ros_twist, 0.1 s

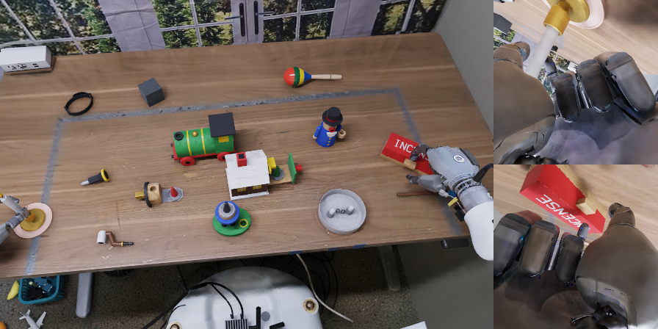R 428 -484 65, 39 10 -92, -85 43 -31, 38, tips -48 -145 227, -44 -192 228, -17 -148 123, 4 -150 118, 19 -160 112. L 486 478 78, 54 -63 -55, 75 66 -3, 21, tips -66 145 222, -67 176 223, -34 144 125, -13 145 122, 3 153 113. Camera 44 12 879, 50 -9 -86, -17 -98 0

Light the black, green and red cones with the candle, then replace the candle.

right_twist: {linear: {x: 0.055, y: 0.190, z: -0.006}, angular: {x: 0.47, y: 0.15, z: 0.30}}
right_gripper: {position: 0.040}
right_thumb: {thumb_x: 0.000, thumb_y: 0.000, thumb_z: 0.000}
right_index: {index_x: 0.000, index_y: 0.000, index_z: 0.000}
right_middle: {middle_x: 0.000, middle_y: 0.000, middle_z: 0.000}
right_ring: {ring_x: 0.000, ring_y: 0.000, ring_z: 0.000}
right_little: {little_x: 0.000, little_y: 0.000, little_z: 0.000}
left_twist: {linear: {x: 0.000, y: 0.000, z: 0.000}, angular: {x: 0.00, y: 0.00, z: 0.00}}
left_gripper: {position: 0.047}
left_thumb: {thumb_x: -0.006, thumb_y: -0.014, thumb_z: 0.002}
left_index: {index_x: -0.006, index_y: 0.014, index_z: 0.001}
left_middle: {middle_x: 0.000, middle_y: 0.000, middle_z: 0.000}
left_ring: {ring_x: 0.000, ring_y: 0.000, ring_z: 0.000}
left_little: {little_x: 0.000, little_y: 0.000, little_z: 0.000}
